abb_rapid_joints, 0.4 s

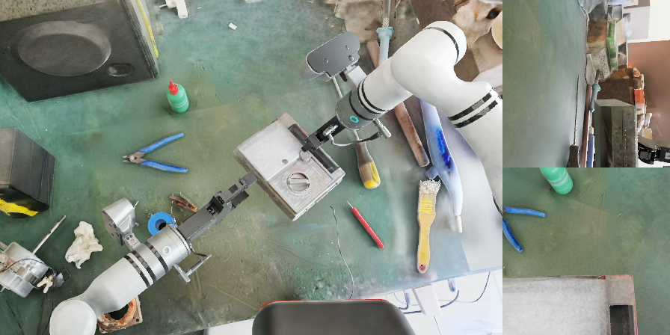R joints 70 92 -106 -59 -103 -93 181, 398 -61 113, 0 32 -95, 61 -75 -25, 1. L joints 26 -111 101 119 91 50 -199, 304 67 151, 62 -74 -25, 16 -20 97, 63. Camera 120 59 912, 28 -1 -96, -3 -100 0
T_ROB_R: MoveAbsJ [69.9,91.9,-105.9,-58.9,-103.5,-92.7,181.1], vmax, fine, tool0;
T_ROB_R: g_MoveTo 0.7;
T_ROB_L: MoveAbsJ [25.7,-110.9,101.3,118.7,91.2,49.9,-198.9], vmax, fine, tool0;
T_ROB_L: g_MoveTo 63.1;

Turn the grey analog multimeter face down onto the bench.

T_ROB_R: MoveAbsJ [70.1,91.8,-105.3,-57.0,-102.6,-92.7,179.6], vmax, fine, tool0;
T_ROB_R: g_MoveTo 0.0;
T_ROB_L: MoveAbsJ [24.2,-112.1,102.3,118.2,93.7,49.1,-200.3], vmax, fine, tool0;
T_ROB_L: g_MoveTo 64.2;
